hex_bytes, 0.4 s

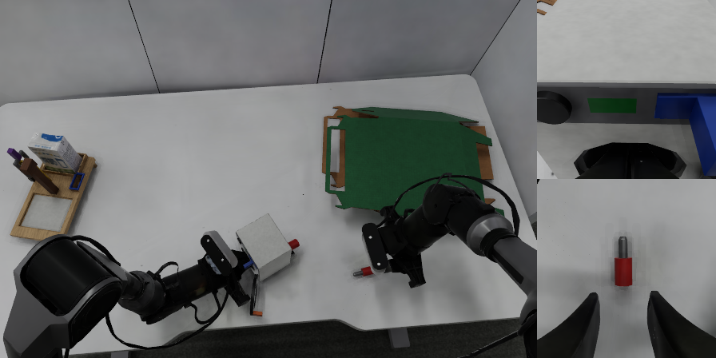R 212 773 222, -24 97 -7, -24 1 97, 30. L -30 817 239, 76 46 46, 52 0 -85, 0. Camera 845, 0 89 45, 100 0 0

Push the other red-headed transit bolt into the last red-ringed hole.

8057EF9678017F87F9AE7800800800800800800FED
